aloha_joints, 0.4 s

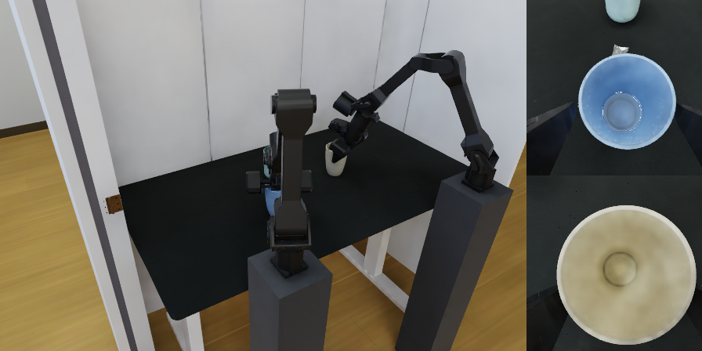R joints 24 121 69 -17 0 0, 401 -149 77, 33 15 -93, 41 -91 -1, 85. L joints -27 96 26 20 0 0, 304 173 101, 57 -29 -77, -46 -89 -1, 86. Camera -555 718 799, 73 -42 -54, -50 -87 0
[-0.477, 1.682, 0.459, 0.346, -0.003, 0.001, 1.00, 0.426, 2.107, 1.200, -0.289, -0.002, 0.007, 0.99]

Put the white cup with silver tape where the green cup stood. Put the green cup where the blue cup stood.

[-0.478, 1.555, 0.430, 0.248, -0.002, 0.002, 1.00, 0.427, 2.018, 1.172, -0.350, -0.001, 0.008, 1.00]
